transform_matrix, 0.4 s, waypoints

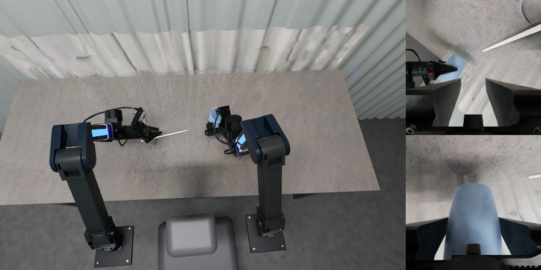R 450 -137 73, 73 32 -60, -24 95 21, 72. L 407 120 106, 18 -85 -49, 68 47 -56, 35. Camera 26 -46 994, 37 -3 -93, -8 -100 0
right matrix: -0.641 -0.239 0.730 0.450 0.010 0.947 0.320 -0.137 -0.768 0.212 -0.605 0.073; gripper: 0.072
left matrix: -0.706 0.685 0.183 0.407 0.234 0.469 -0.851 0.120 -0.669 -0.558 -0.492 0.106; gripper: 0.035

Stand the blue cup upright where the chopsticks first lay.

right matrix: -0.557 -0.238 0.795 0.452 -0.134 0.971 0.197 -0.142 -0.819 0.003 -0.573 0.059; gripper: 0.056
left matrix: -0.487 0.865 0.122 0.420 0.499 0.390 -0.774 0.117 -0.717 -0.316 -0.622 0.079; gripper: 0.034
